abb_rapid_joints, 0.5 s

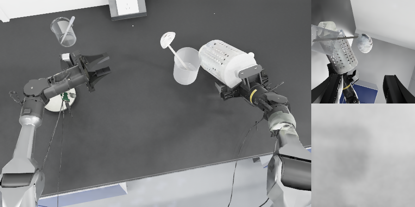R joints -24 117 -72 -96 -28 74, 508 -404 93, 79 18 -59, 23 -97 2, 99. L joints -9 151 -138 -92 63 -6, 575 9 209, 31 -95 -4, 23 3 97, 42. Camera 98 -55 990, 38 -7 -92, -19 -98 0
T_ROB_R: MoveAbsJ [-23.8,117.0,-71.9,-95.7,-28.4,73.8], vmax, fine, tool0;
T_ROB_R: g_MoveTo 98.6;
T_ROB_L: MoveAbsJ [-9.5,150.9,-137.5,-91.7,63.1,-6.4], vmax, fine, tool0;
T_ROB_L: g_MoveTo 41.6;

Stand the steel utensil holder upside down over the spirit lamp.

T_ROB_R: MoveAbsJ [-23.0,117.7,-73.9,-94.6,-28.4,74.0], vmax, fine, tool0;
T_ROB_L: g_MoveTo 41.9;
